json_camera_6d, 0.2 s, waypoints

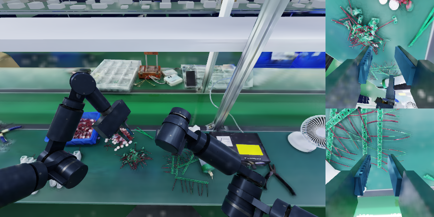R 55 192 630, 2 56 83, -99 -8 8, 23. L -161 132 626, 42 75 52, 38 -66 65, 31. Base. Head 0 46. Camera 651, -1 -69 -72
{"right": {"position": [0.055, 0.192, 0.630], "rotation": [-0.105, 0.827, -0.552, -0.994, -0.076, 0.075], "gripper": 0.023}, "left": {"position": [-0.161, 0.132, 0.626], "rotation": [-0.826, 0.074, 0.558, 0.378, -0.662, 0.647], "gripper": 0.031}, "base": [0.000, 0.000, 0.000], "head": [0.000, 0.803]}

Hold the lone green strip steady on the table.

{"right": {"position": [0.053, 0.206, 0.643], "rotation": [-0.105, 0.829, -0.550, -0.994, -0.076, 0.076], "gripper": 0.022}, "left": {"position": [-0.151, 0.137, 0.627], "rotation": [-0.838, 0.080, 0.540, 0.355, -0.672, 0.650], "gripper": 0.031}, "base": [0.000, 0.000, 0.000], "head": [0.000, 0.803]}
